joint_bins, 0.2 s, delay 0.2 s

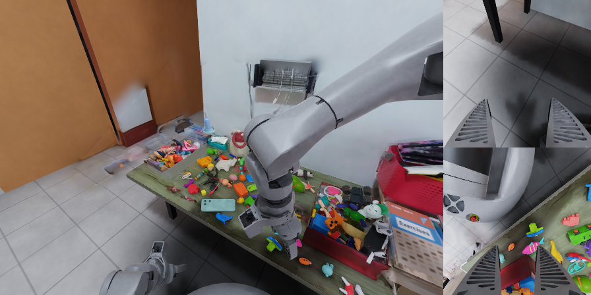R joints 62 -24 -120 -133 72 -78 17, 337 -158 142, 9 -28 -96, 95 31 0, 75. L joints 71 2 -2 -107 -1 57 -2, 403 249 -169, 48 0 -88, 0 -100 0, 119. Base. Camera 40 24 670, 84 0 -54, 0 -100 0

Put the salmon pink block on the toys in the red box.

128 128 128 128 128 128 128 159 128 128 128 128 128 128 128 252 135 125 131
